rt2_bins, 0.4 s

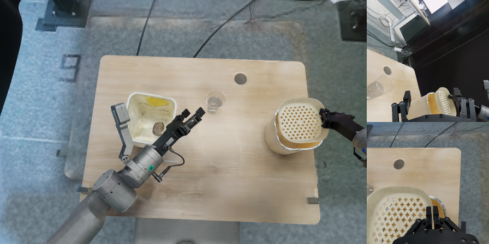R 497 -379 197, 69 23 -69, 17 -97 -15, 3. L 458 4 277, 76 -63 -13, -23 -46 86, 70. Camera 262 19 890, 27 1 -96, 2 -100 0

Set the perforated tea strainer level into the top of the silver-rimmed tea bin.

0 125 121 123 121 131 127 255 128 128 128 128 128 128 0
